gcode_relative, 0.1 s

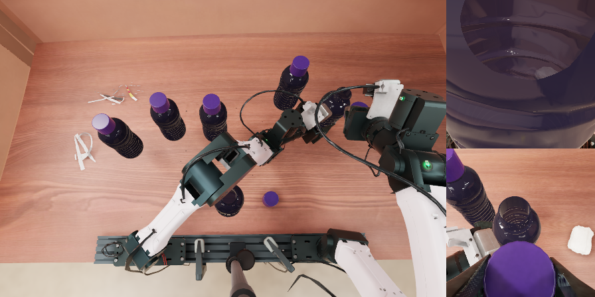R 319 -288 247, 74 -6 -67, -8 -100 0, 46. L 390 -280 78, 43 -89 -17, -90 -44 1, 75. Camera 58 28 787, 31 1 -95, -2 -100 -2

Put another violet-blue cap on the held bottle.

T1 G91 G1 X0.0 Y0.0 Z0.0 A0.0 B0.0 C0.2 S40.9
T2 G91 G1 X0.0 Y0.0 Z0.0 A0.0 B0.0 C0.0 S69.2
